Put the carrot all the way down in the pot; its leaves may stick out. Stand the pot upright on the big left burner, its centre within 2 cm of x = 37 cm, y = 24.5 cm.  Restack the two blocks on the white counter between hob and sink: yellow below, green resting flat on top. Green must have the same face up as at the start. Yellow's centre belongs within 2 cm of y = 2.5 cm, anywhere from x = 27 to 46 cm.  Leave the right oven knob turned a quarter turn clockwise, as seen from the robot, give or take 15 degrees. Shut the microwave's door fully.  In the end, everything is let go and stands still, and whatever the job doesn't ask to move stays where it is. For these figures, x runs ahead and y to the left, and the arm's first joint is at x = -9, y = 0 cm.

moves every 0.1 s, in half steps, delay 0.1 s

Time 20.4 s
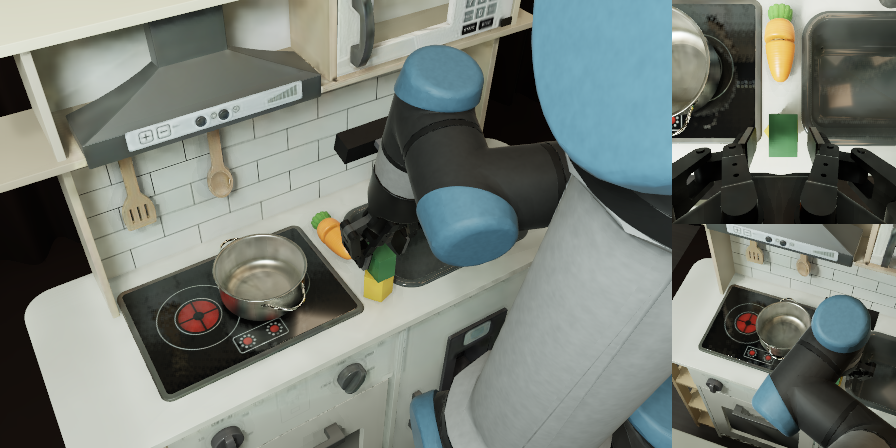C543 R514648397487597521586500551046

R460438468508502513494
R417486497509502520494
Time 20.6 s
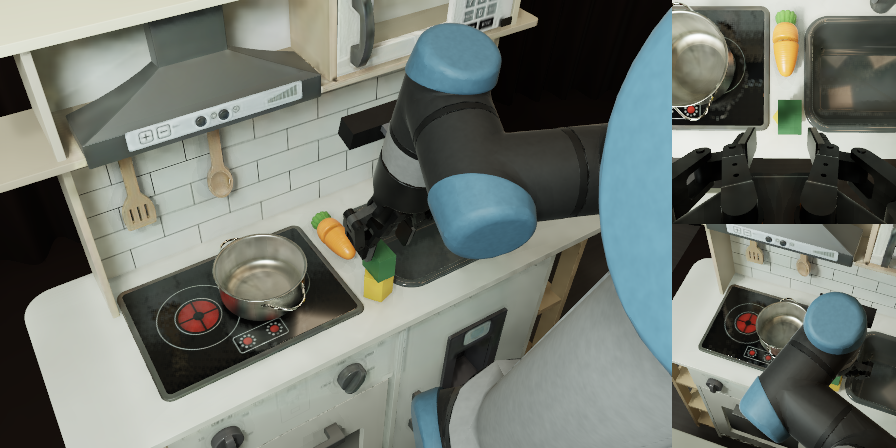C543 R513640392485596523586501551046

R388534531509502520495
R395542540509500518500
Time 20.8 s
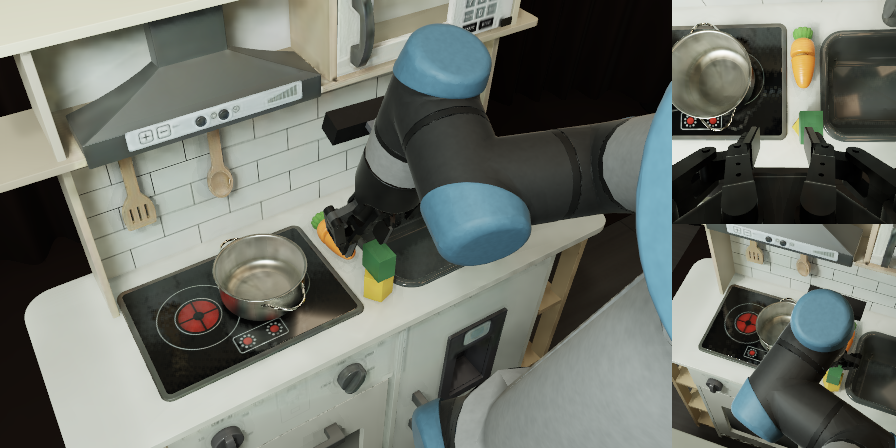C543 R505640393479594526586505551040

R417542540506500513500
R439530529504500511500
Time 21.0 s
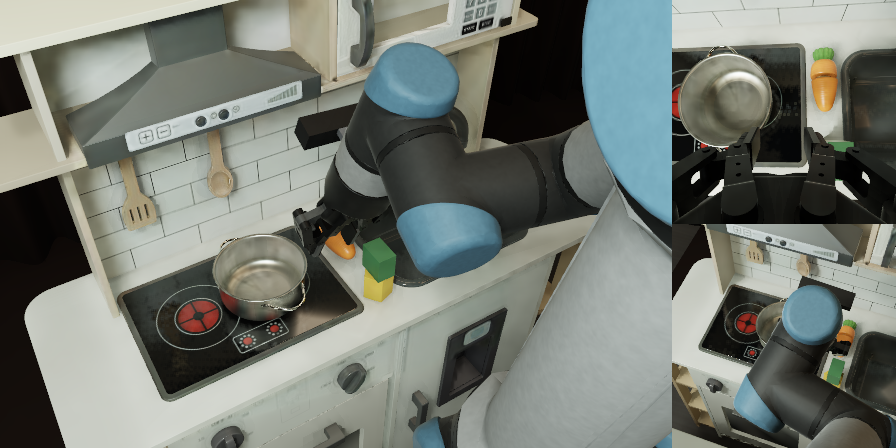C543 R496644397474592529586508551040

R469514515
R487506506
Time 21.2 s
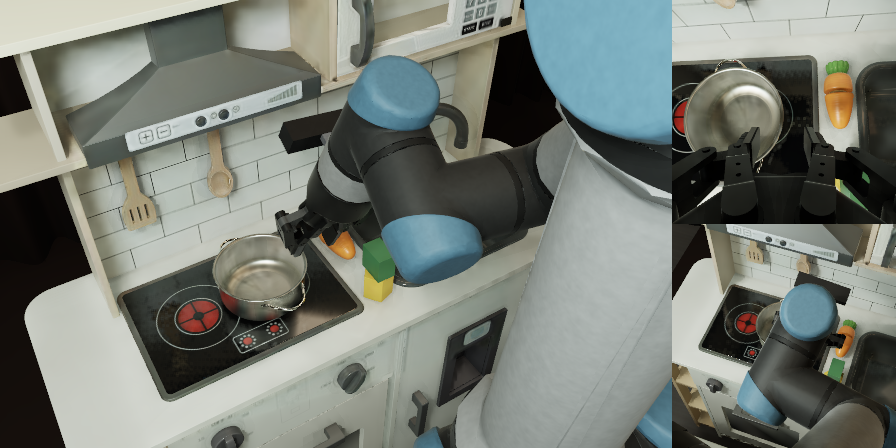C543 R491646399471591530586510551040

hold
hold
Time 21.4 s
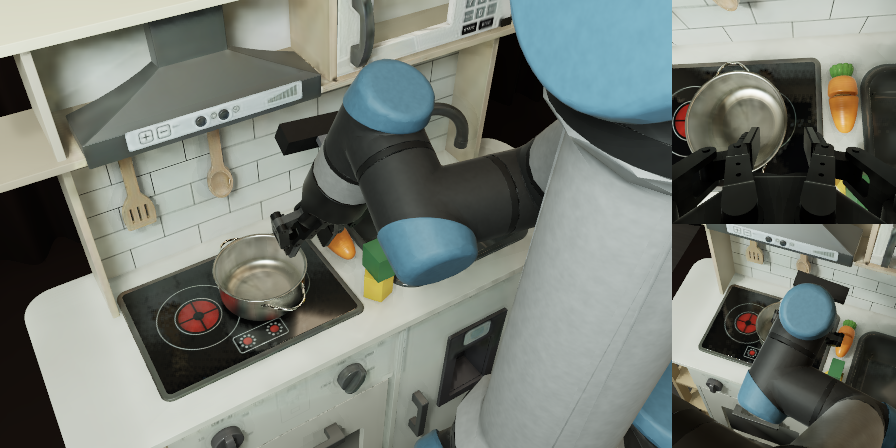C543 R490647399471591530586511551040

R490526511487498492496
R483552518474496484500
R480570523465496478492
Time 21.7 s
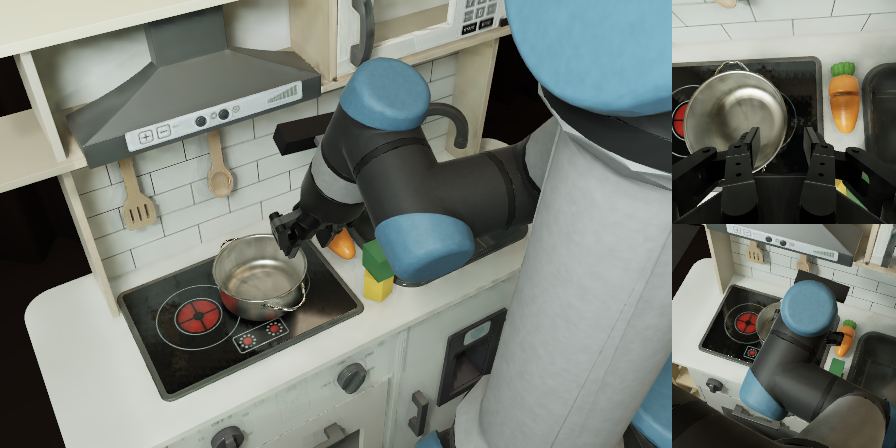C543 R489649400473593526585511551038

R482568522467496481500
R488548514479498489500
